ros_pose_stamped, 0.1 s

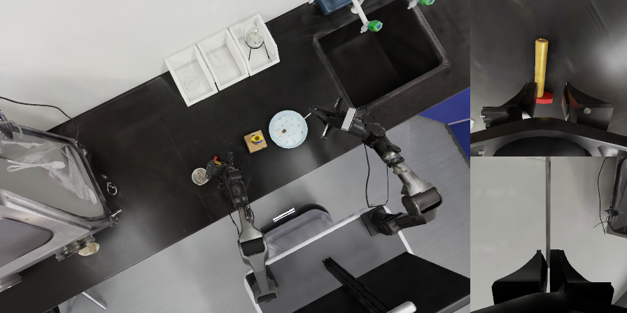R 558 -157 338, 78 63 1, -63 78 1, 2. L 535 236 38, 31 11 -95, -73 67 -15, 31. Camera 461 208 1237, 8 -4 -100, -45 -89 0
right_pose: {position: {x: 0.5578, y: -0.1573, z: 0.3382}, orientation: {x: -0.234, y: 0.664, z: 0.241, w: 0.668}}
right_gripper: {position: 0.0020}
left_pose: {position: {x: 0.5346, y: 0.2357, z: 0.0382}, orientation: {x: -0.407, y: 0.898, z: -0.011, w: 0.165}}
left_gripper: {position: 0.0307}

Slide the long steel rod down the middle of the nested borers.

right_pose: {position: {x: 0.5578, y: -0.1572, z: 0.3381}, orientation: {x: -0.234, y: 0.664, z: 0.240, w: 0.668}}
right_gripper: {position: 0.0000}
left_pose: {position: {x: 0.5427, y: 0.2322, z: 0.0556}, orientation: {x: -0.400, y: 0.905, z: -0.064, w: 0.129}}
left_gripper: {position: 0.0315}
